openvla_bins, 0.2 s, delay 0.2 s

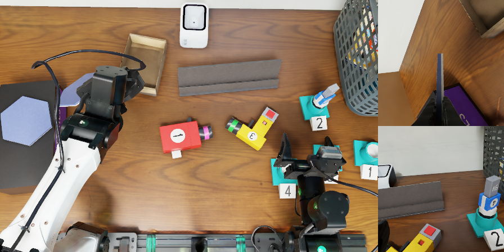R 277 34 754, 4 -91 40, 100 6 4, 98. L -216 -93 759, -33 -47 82, 42 71 57, 7. Camera 900, 2 -33 -94

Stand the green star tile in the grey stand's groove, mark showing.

128 128 128 128 128 128 255 140 120 123 116 154 135 0
